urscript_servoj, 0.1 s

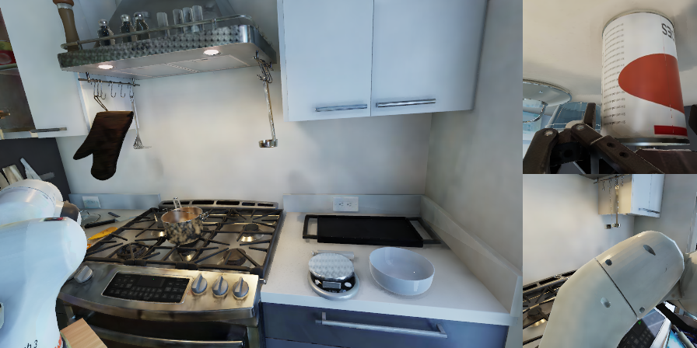R joints 67 82 22 -42 -32 173 5, 187 934 85, 9 77 -63, -99 11 0, 87. Camera -2 -563 566, 75 61 -25, 61 -79 -7
servoj([1.1734, 1.4274, 0.3755, -0.7331, -0.5656, 3.0121, 0.0893])
rq_move(2)

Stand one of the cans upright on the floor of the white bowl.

servoj([1.1723, 1.4193, 0.3700, -0.7436, -0.5667, 3.0145, 0.0969])
